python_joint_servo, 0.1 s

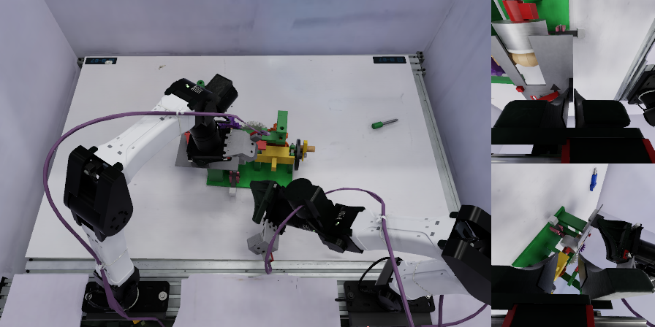R joints 57 73 26 17 -4 -102, 225 -5 129, 40 76 -50, 11 51 86, 39. L joints -34 106 95 -76 6 61, 297 128 145, -2 -12 -99, -100 10 1, 8. Camera -155 3 955, 48 2 -88, 0 -100 -2
right.servo_j([0.992, 1.281, 0.457, 0.303, -0.070, -1.777])
right.gripper.move(0.039)
left.servo_j([-0.598, 1.845, 1.656, -1.319, 0.097, 1.066])
left.gripper.move(0.008)

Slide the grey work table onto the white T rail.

right.gripper.move(0.040)
left.servo_j([-0.601, 1.855, 1.669, -1.326, 0.101, 1.065])
left.gripper.move(0.000)
